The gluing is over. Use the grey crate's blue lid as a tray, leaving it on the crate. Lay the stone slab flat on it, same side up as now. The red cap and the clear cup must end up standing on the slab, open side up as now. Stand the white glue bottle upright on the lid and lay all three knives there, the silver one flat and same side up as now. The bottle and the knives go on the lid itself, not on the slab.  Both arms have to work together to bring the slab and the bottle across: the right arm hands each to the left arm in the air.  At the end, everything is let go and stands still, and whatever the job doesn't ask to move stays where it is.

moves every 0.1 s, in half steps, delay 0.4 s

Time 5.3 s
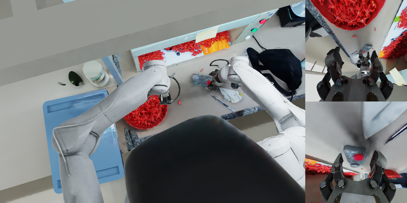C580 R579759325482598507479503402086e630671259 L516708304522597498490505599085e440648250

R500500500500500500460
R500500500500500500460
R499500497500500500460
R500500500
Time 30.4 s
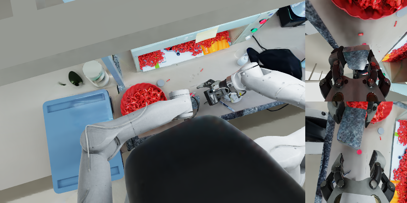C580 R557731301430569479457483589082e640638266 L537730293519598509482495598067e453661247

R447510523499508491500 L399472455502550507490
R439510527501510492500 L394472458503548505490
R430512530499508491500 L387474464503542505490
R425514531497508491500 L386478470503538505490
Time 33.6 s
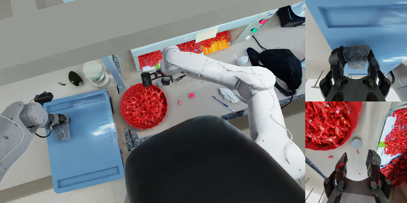C580 R510744326485599495474501597059e589662296 L396720267498600497597503524067e399609210

R503498503 L497506503
L499506504
L499504504
L499502504
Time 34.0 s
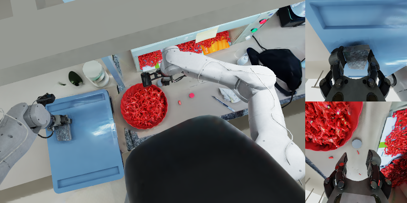C580 R510744326485599495474501597059e589661297 L395724267497600497597503524067e399611211

L499502504
hold
hold
hold
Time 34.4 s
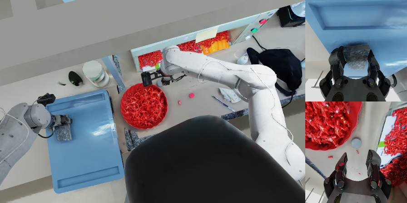C580 R510744326486599495474501597059e589661297 L395724267497600497597503524067e399612212

R497518497500494500500 L499504502
R495536496500488500500 L499506502
R497556495499488497500 L499506502502500501514
R496568492499490497500 L499506502502500501508
R496554492 L497506501502500501514
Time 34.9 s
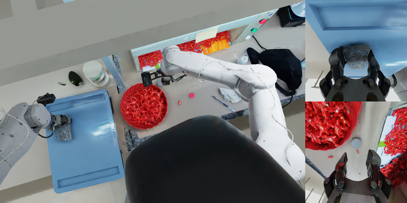C580 R510744326485599495474501596059e588661297 L395724267497600497597503524067e399612212

R498534493 L497504497500500500507
R497516497 L497492497498500499505
R498512499 L497478497
R499510497 L496456501
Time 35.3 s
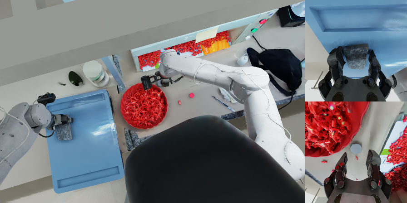C580 R509754326486599494467501594059e585663296 L396724268497600498597503524075e399612212

R501510498 L497440501
R501508498 L497446503
R501504498 L497458503
R501502498500500500460 L498478499e495498482
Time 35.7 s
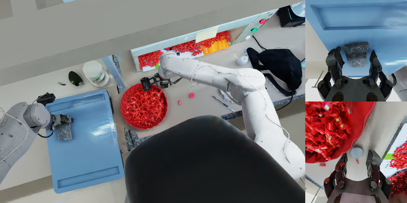C580 R508758326486599494466501594059e583665295 L396722267498600497597503524081e399611211

R501502498500500500460 L498492499e495504488
R500502500500500500460
R500502500500500500464
R500500500500500500464
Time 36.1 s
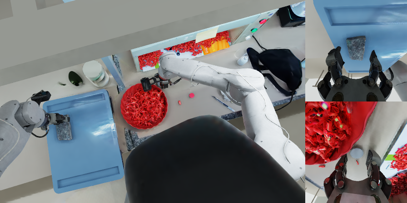C580 R508758325486599494466501594053e582665295 L395713267497600497597503524081e399606208

R500500500500500500464
hold
hold
hold
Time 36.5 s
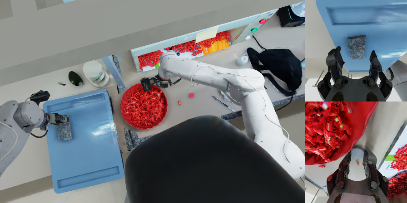C580 R508759325486599494466501594037e582665295 L395713267497600497597503524081e398607206

hold
R502486501 L516496501502498494477
R501472503 L533494502501496490477
R503460505499500504490 L564486503502492482484
R502454507499500508490 L588480507502490473500
R508464502498500518490 L613474508503490465500
R509474499495500528490 L625474510504488461500
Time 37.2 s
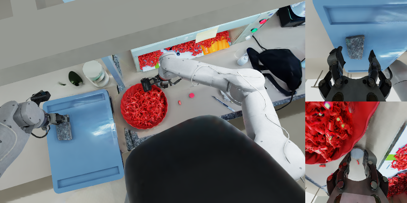C580 R509758325487599493466502594037e583665295 L397712267500600497597501525068e398607206

R519478493490504537490 L633476511503488459500e490530480
R524476491486506544490 L633478511503488457500e488538484
R529468488482512551490 L636480514504488455500
R534464486481518553490 L634484515503488457500
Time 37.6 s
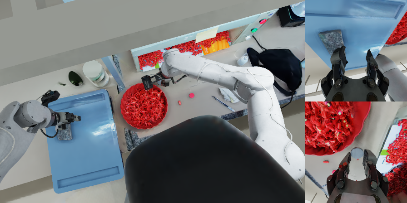C580 R508750325477597492466500594037e590663295 L416708269521598500593480532058e397608203

R537460482479520552490 L632488519504490455500
R538460479479522552490 L634490519504492455500
R537456476480524550490 L633494523502494454500
R539454470480524550490 L635494524502496454500e509568538
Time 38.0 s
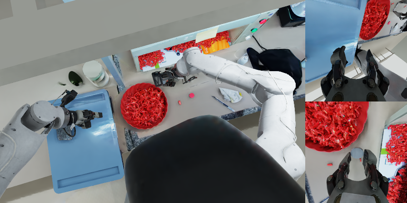C580 R511743322444581484471499596037e606662290 L442703271549587505579453540058e396614202

R538444466482524551490 L633502531502496454500e517582547
R541442463482524551490 L631502537501494452500
R542436454482524551490 L629510543500496454500
R542434453482524549490 L626514546500500454500
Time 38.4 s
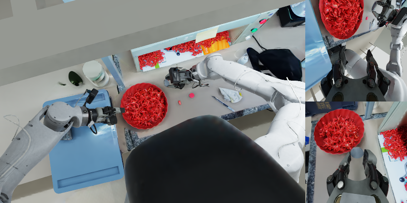C580 R516732318415551485485504599037e621660281 L467700276574566511557429543058e397622208

R537438451487518542490 L624518554499502458500
R532444453489514534490 L620520559498502460500e593614563
R523456465493510523490 L607516559498504468500e595600551
R517470474495506515490 L593512557497502476500
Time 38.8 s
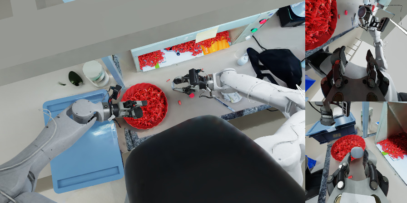C580 R524717312401513498499513599037e630657273 L492700284592537514528414543058e404638219

R510484488497504510490 L565506546500500487500
R504496495 L547502532500502494500
L520502517
L508500509
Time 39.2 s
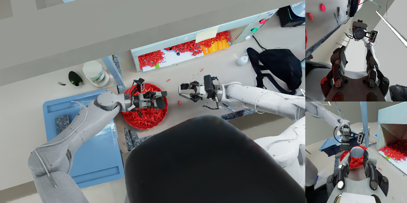C580 R530707304401491507505519598037e635653268 L513704295599513511507410544058e420656232

hold
hold
hold
hold
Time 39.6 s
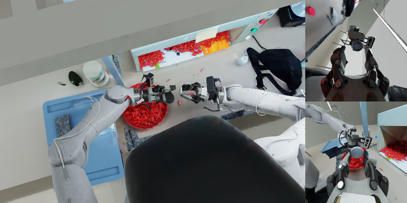C580 R531706303401488508505520598037e636653268 L521704300599508510503410544058e430661237

L508500501504504499494
L516498501507510498494
L525496500511514497500
L529496503514514496500
L529500503509508497500
L527502502
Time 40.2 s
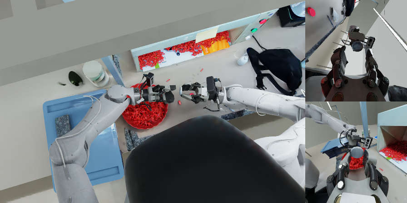C580 R531706303401488508506520598037e636653268 L521704300599508508504410543055e431662238

L521502498
L519500500
L513500498
L507500498
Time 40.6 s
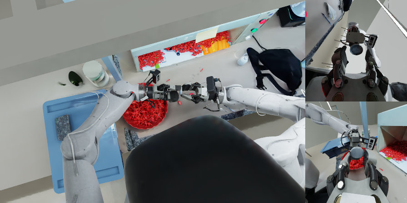C580 R531706303401488508506520598037e636653268 L527704300600505501504407536053e439663241

hold
hold
L501500498500502500489
L501500498500502500489
